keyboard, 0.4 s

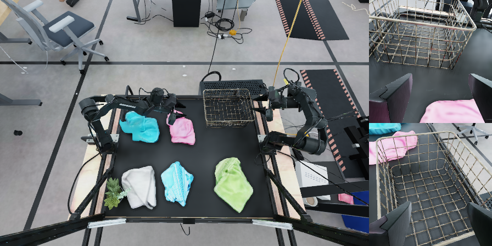R 381 722 442, -82 51 26, 28 -3 96, 56. L -5 785 436, 93 36 -1, 4 -13 -99, 56. Camera 910, 0 91 42, 100 0 0

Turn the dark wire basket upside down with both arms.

R> d50 f55 w18 k1 q9 j1 x1 L> d53 f34 w36 i3 j2 x1
